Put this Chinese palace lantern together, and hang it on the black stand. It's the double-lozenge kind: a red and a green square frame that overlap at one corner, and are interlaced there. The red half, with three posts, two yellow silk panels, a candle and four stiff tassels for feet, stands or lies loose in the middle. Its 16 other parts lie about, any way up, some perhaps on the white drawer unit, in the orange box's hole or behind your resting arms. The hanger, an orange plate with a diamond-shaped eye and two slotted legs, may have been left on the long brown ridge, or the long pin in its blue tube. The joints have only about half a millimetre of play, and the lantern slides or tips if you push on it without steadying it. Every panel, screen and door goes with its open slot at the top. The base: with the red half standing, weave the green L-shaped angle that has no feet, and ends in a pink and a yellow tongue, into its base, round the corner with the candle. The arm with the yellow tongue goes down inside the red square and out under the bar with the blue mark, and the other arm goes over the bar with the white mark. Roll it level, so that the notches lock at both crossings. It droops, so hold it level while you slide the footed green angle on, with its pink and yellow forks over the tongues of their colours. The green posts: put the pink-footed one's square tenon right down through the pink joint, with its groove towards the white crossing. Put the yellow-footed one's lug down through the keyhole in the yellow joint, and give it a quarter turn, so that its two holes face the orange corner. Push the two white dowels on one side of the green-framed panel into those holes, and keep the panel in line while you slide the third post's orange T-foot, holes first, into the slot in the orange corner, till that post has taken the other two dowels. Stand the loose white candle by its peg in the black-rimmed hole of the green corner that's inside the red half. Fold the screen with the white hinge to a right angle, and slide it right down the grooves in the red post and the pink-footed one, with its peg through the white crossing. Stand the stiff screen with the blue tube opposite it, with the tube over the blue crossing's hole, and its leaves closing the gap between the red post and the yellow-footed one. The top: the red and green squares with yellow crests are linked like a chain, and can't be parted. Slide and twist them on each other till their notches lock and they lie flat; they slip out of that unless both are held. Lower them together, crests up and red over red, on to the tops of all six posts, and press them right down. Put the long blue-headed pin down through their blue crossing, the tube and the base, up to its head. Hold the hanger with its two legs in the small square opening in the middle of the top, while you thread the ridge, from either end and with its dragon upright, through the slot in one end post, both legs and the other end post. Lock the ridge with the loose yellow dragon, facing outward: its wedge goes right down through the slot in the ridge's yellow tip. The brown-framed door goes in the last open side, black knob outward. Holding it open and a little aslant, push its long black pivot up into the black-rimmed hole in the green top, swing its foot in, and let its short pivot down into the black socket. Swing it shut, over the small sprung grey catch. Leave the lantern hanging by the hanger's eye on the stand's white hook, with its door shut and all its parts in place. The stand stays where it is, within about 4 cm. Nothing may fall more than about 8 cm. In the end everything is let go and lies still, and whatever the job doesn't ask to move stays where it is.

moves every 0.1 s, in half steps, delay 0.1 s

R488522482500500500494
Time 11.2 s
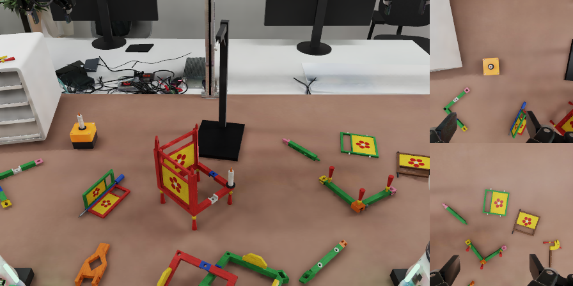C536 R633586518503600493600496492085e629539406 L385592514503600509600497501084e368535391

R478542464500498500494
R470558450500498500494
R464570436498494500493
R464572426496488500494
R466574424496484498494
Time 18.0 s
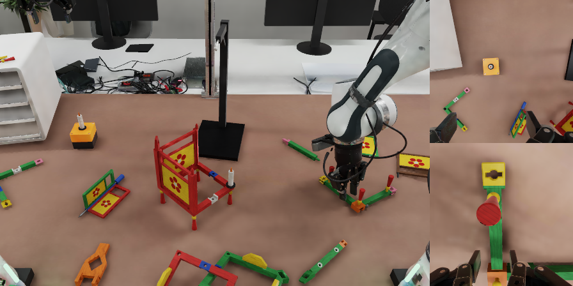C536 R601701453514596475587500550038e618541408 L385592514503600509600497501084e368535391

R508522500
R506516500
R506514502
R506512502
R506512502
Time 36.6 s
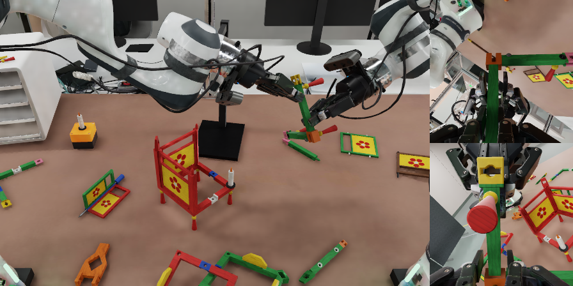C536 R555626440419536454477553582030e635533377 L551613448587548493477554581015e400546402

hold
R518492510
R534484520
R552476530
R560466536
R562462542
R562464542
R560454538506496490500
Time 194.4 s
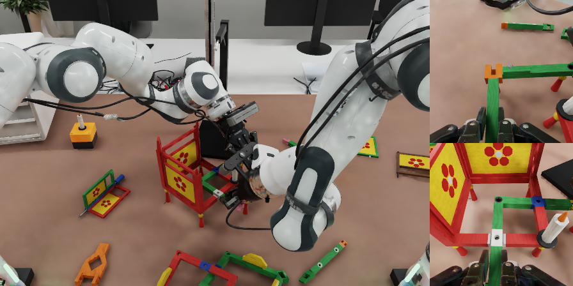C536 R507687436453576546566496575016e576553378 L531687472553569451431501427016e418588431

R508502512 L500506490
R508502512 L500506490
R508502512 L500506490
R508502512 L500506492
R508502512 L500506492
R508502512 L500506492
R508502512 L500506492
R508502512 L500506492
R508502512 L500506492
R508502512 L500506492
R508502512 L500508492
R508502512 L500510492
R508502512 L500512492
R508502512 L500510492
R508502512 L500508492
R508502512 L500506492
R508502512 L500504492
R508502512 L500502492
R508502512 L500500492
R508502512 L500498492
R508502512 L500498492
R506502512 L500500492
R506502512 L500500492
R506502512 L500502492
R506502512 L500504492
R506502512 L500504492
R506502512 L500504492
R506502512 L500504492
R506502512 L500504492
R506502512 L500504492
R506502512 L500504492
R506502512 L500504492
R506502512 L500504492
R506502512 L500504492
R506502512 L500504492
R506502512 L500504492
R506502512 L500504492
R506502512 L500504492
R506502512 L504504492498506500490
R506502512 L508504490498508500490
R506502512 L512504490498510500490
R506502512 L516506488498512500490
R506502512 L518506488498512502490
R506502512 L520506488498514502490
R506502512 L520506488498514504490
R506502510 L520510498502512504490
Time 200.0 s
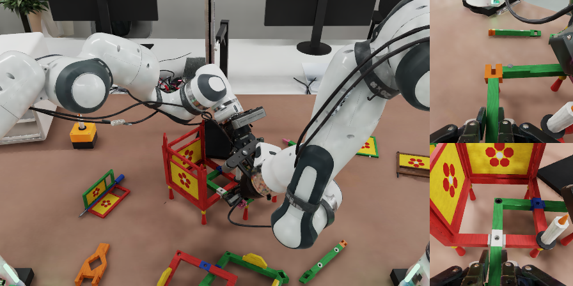C536 R509687439455576547568495573016e576553378 L534688466547567442424497435016e421594431

R488498490 L508498536510496498490
R488498490 L506496536510496498490
R488498490 L506496536510496498490
R488498490 L508496536510496498490
R490498490 L508494538510496496490
R490498492 L508494538510496496490
R490498492 L508494538510496496490
R490498492 L508494538510496496490
R490498492 L508494538510496496490
R490498492502496500490 L508494538510496496490
R490500494 L508494538512496496490
R490500492504496500490 L508494540512496496490
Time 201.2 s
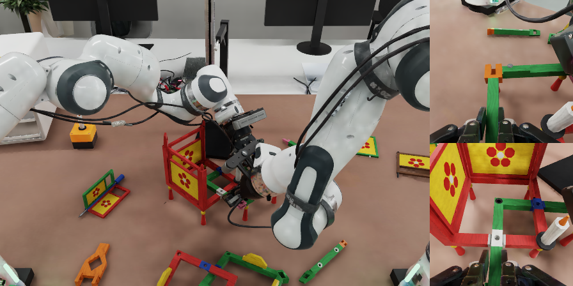C536 R509688438455576547568495573016e576553378 L534689465546567442424495435016e421595431

R490500492506498500490e484514450 L508494538510496496490
R492500492506498502490 L510494538510496496490
R492500492506498502490 L510492538510496496490
R494500492506498502490 L510492538510494496490
R494500492506498500490 L512492538510494496490
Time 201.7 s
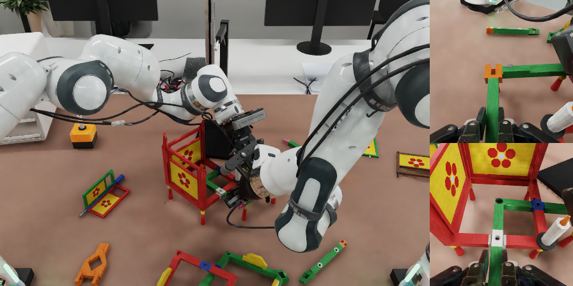C536 R508688439455575549568493573017e574555371 L534689465545567442424495435016e421595431

R496500492506498500490 L512492538510494496490
R496500492 L512492538510494496490
R496500492 L512492538510494496490
R496500492 L512492538510494494490
R496500492 L512492538510494494490
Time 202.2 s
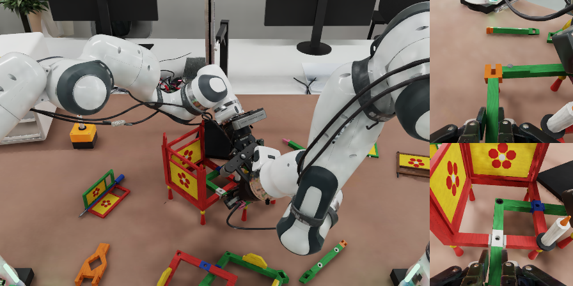C536 R508688439455574551567491573017e573556367 L534689465545567442424495435016e421595431

R496500492 L512492538510494494490
R496500492 L512492538510494494490
R496500492 L512492538510494494490
R496500492 L512492538510494494490
R496500492 L512492538510494494490
R496500492 L512492538510494494490
R496500492 L512492538510494494490
R496500492 L512492538510494494490
R496500492 L512492538510494494490
R496500492 L512492538510494494490
R496502492504498502490 L512492538510494494490
R496502492e490516464 L512492538510494494490
R496502492506498500490 L512492538510494494490
R496502492506498500490 L512492538510494494490
R496502492506498498490 L512492538510494494490
R496504492506498498490 L512492538510494494490
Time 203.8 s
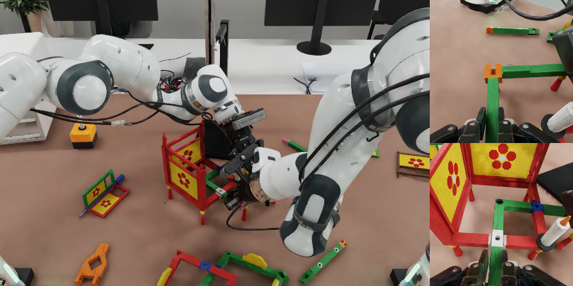C536 R508688439455573552567489573017e572558363 L534689465545567442424495435016e421596431

R496504494506498498490 L512492538510494494490
R496504494 L512492538510494494490
R496504494 L512492538510494494490
R496502494 L512492538510494494490
R496502494 L512492538510494494490
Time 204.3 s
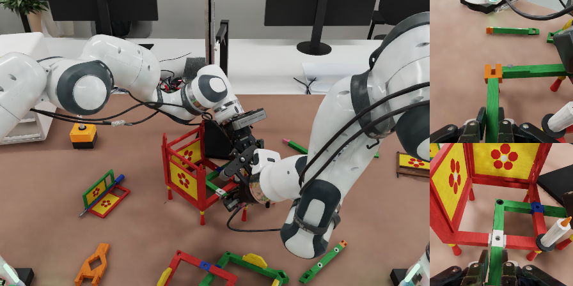C536 R508688438456572553566487574017e571559361 L534689465545567442424495435016e421596431

R496502496 L512492538510494494490
R496502496 L512492540510494494490
R496502496 L512492540510494494490
R496502496 L512492540510494494490
R496502496 L512492540510494494490
R496502496 L512492540510494494490
R496502496 L512492540510494494490
R496502496 L512492540510494494490
R496500496 L512492540510494494490
R496500496504500500490 L512492540510494494490
R496502496506500500490 L512492540510494494490
R496500496508500500490 L512492540510494494490
R496500496508500500490 L512490540510494494490
R496500496508500500490 L512490540510494494490
R496498498510500500490e492524454 L512490540510494494490
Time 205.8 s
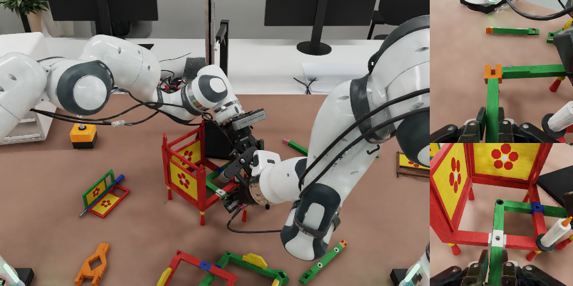C536 R508688438456572554566485574017e571560360 L534689465545567441424495436016e421596431

R494498498508500500490e494522458 L512490542510494494490
R494496498506500500490 L512490542510494494490
R494496498 L512490542510494494490
R494496498 L512490542510494494490
R494496498 L512490542510494494490
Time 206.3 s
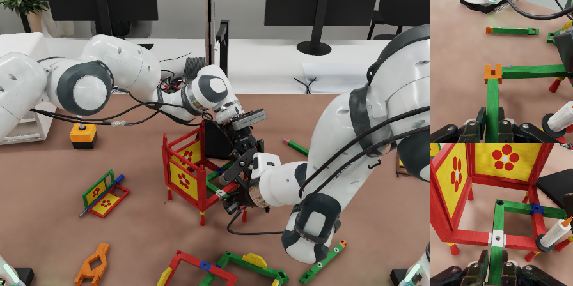C536 R508689438456570556566483573017e570562356 L534689465545567441424495436016e421596431

R494496498 L512490542510494494490
R494496498 L512490542510494494490
R494496498 L512490542510494494490
R494496498 L512490542510494494490
R494496498 L512490542510494494490
R494496498 L512490542510494494490
R494496498 L512490542510494494490
R494496498 L512490542510494494490
R494496498504502500490 L512490542510494494490
R494496498 L512490542510494494490
R494494498506502500490 L512490542510494494490
R494494500506502498490 L512490542510494494490
R494494500 L512490542510494494490
R494494500 L512490542510494494490
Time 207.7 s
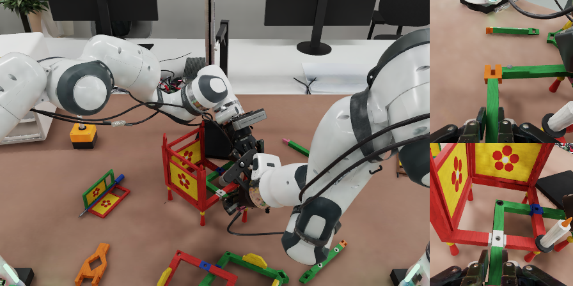C536 R508689438456570557566481573017e570563354 L534689465545567441424495435016e421596431

R494494500 L512490542510494494490
R494494500 L512490542510494494490
R494494500 L512490542510494494490
R494494500 L512490542510494494490
R494494500 L512490542510494494490
R494494500 L512490542510494494490
R494494500 L512490542510494494490
R494494500 L512490542510494494490
R494494500 L512490542510494494490
R494496500 L512490542510494494490
R494496500 L512490542510494494490
R494496500 L512490544512494494490
R494496500 L514490546512494494490
R494496500 L514490548514494494490
R494496500 L516490550514494492490
R494496500 L516490552514494492490
R494496500 L518490554516494492490
R494496500 L518490556516494492490
R494496500 L520490558516494492490
R494496500 L520490560518494492490
R494496500 L522490562518492492490
R494496498 L522488562518492492490
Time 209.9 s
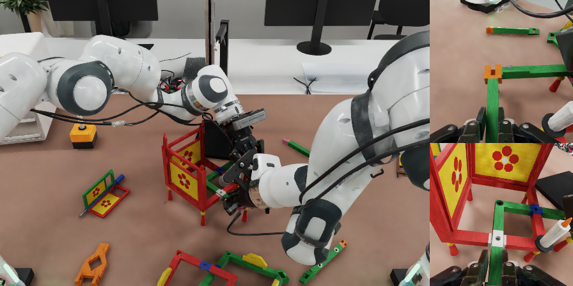C536 R509688438457570557566481573017e570563353 L534689465545567442424495435016e421596431

R492494498 L522488564518492492490
R492494498 L524488566520492492490
R492496498 L524488568520492492490
R492496496 L524490566520492492490
R492496494 L522490566518492492490
R490494494 L522490564518492492490
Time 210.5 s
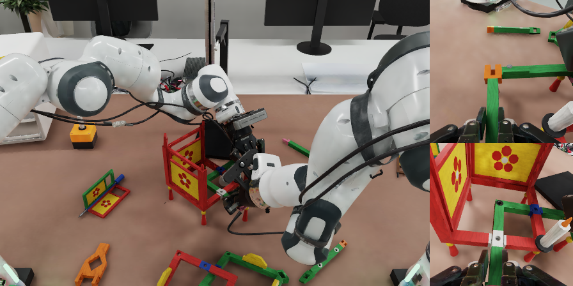C536 R509688439457569558566480573018e569563353 L534689466545568442424496435016e421596431

R490494494 L522488564518492492490
R490494492 L520488564518492492490
R490494492 L520488562518492492490
R490494492 L520488562518492492490
R490494492 L520488562518492492490
R490494492 L520488562518492492490
R490494492 L520488562518492492490
R490494492 L520488562518492492490
R490494492 L520488562518492492490
R490494492 L520488562518492492490
R490494492 L500500500500500500490
R490494492
R490494492
R494496498 L504500506
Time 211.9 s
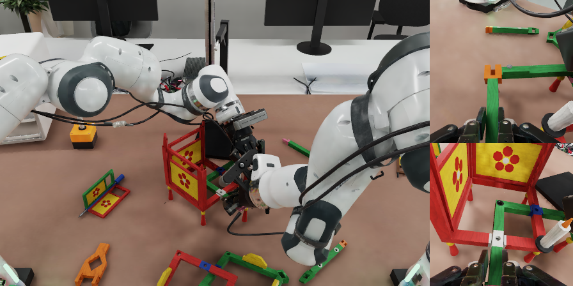C536 R508688438457569558566480573018e570564352 L534689465544568441423494436016e421597431

R496496502 L506500512
R496498504 L506500514504498498490
R498498504 L506500516506498496490
R498498506 L510498512504498498490
R498498506 L516496510
R498498506 L520496508
R498498506 L524494508
R500498506 L528494514
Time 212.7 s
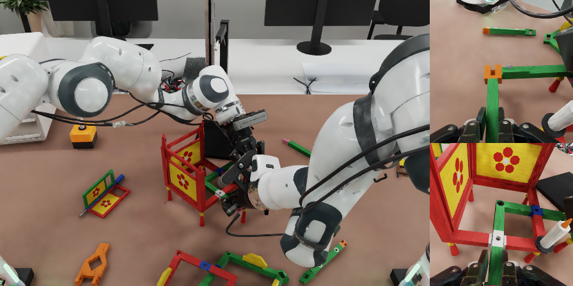C536 R508688437457569558566481573018e570563351 L533689464543567440423493437016e422597431

R500498508 L532494518504496496490
R500498508 L536494522504496496490
R500500506 L540494526506496496490
R500500506 L544494530506496494490
R500500504 L548494534508494494490
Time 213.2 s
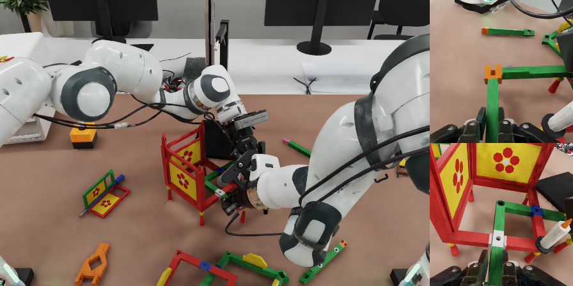C536 R508688437457569558567481572018e570563351 L534689464541567438422491438016e422600431

L550494536508494494490
L552492540508492492490
R496502496 L554492542510492492490
R496502494 L554492544510490490490
R494502492 L552492546512488490490
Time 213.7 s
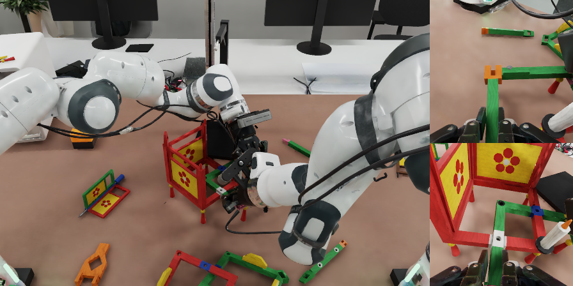C536 R509687439458569559568480571018e570563351 L535689465539566436421489440016e424608431

R492504488 L548492548514486488490e508536494
R492504486500494502490 L542492550518484488490
R490504484500494502490 L538492550520484486490
R490504484500494502490 L534492554522482486490
R490502484500494502490 L528492556522480484490
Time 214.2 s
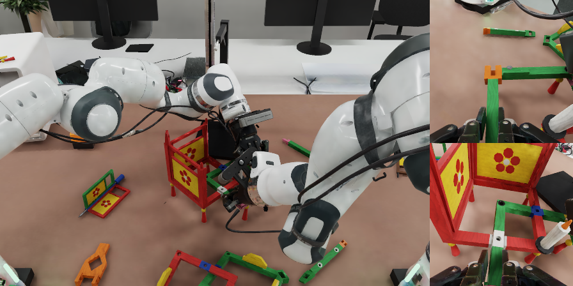C536 R509687440459569559568480571018e570563351 L536689466539566436421488439016e424611431

R488502484500494502490 L522492558524480482490
R488502482500494502490 L518492560524478482490
R486502482500494502490 L512492562524478482490
R486502480500494504490 L508492562522478482490
R486502480498494504490 L506492560520482484490
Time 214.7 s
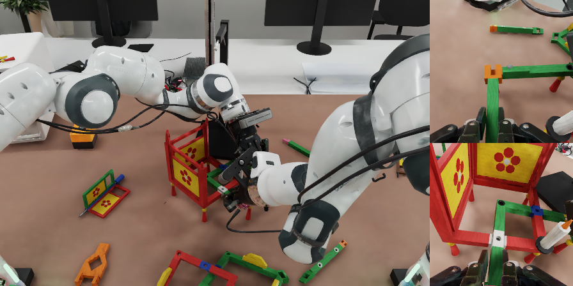C536 R510688440459569560568479571018e570564351 L537690467543569442424493435016e423603431

R486502480498494504490 L504492558518486484490
R486502480498494504490 L502492556516488486490
R486502480498494504490 L502492554516490486490
R486502480498494504490 L502492554516490486490
R486502480498494504490 L502492554516490486490
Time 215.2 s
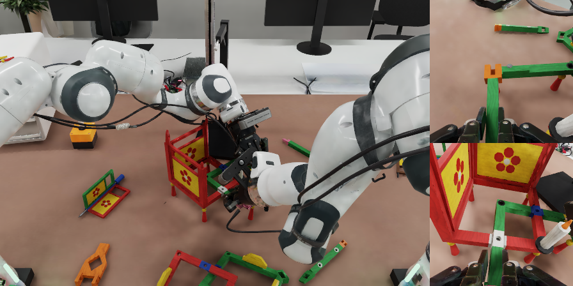C536 R510688440459569560567479571018e570564351 L537690468546569445426495433016e423599430

R486500480498494504490 L502492554514490486490
R486500480498494504490 L502492554514490486490
R486500480498494504490 L502492554514492486490
R486500480498494504490 L502492552514492486490
R486500480498496504490 L502492552516492488490
R486500480498496504490 L502492552516492488490
R488502482498496504490 L504492552514492488490
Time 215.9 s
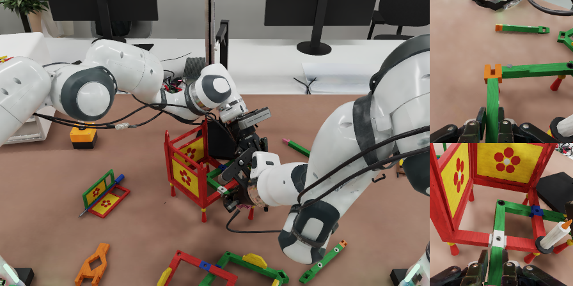C536 R509688440459569559567479571018e570564351 L537690468547570446427496432016e422599431

R498502488 L500492542512494488490
R520508504 L500490528508496490490
R530510512 L498490518504496492490
R530510512 L498490510502496494490
R528510512 L496490506
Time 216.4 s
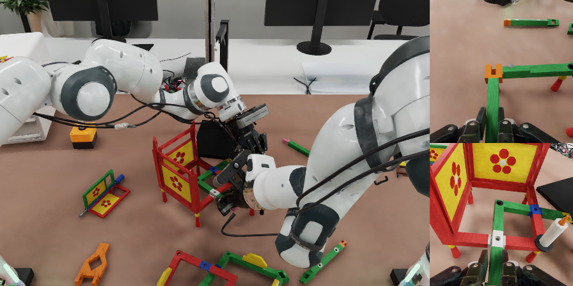C536 R505687436455568558565480573018e570564350 L538690474550571450428502430016e422599431

R522506508 L496490500
R512504504 L498490496
L498490492
R498498496 L500490492
R496498496 L504490492
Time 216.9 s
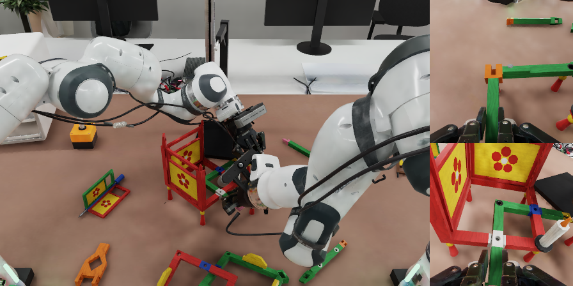C536 R508688438458569559566480572018e570564351 L537690475552571452429504429016e422597431

R496498496 L506490494
R496498496 L506490494
R498498498 L506492494
L506494494
L506496494
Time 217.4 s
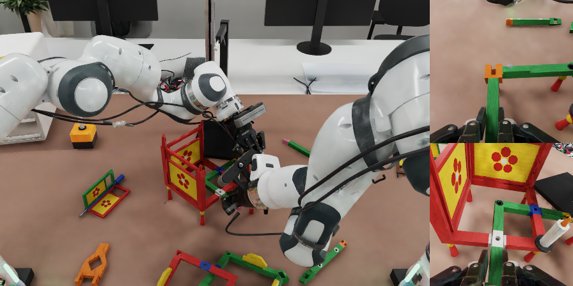C536 R508688438457569558566480572018e570564351 L537689475552571452429504429016e421596431

L504496494
L504498496
hold
hold
hold
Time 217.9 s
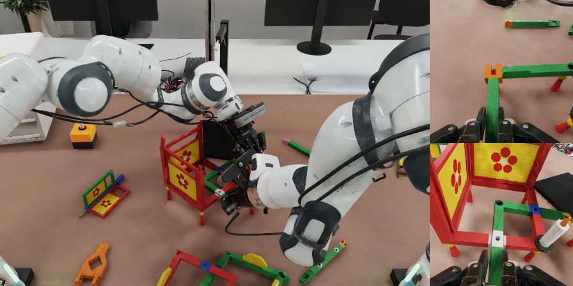C536 R508688438457569558566481572018e570564352 L537689474552570451429504430016e421596431

hold
hold
hold
hold
hold
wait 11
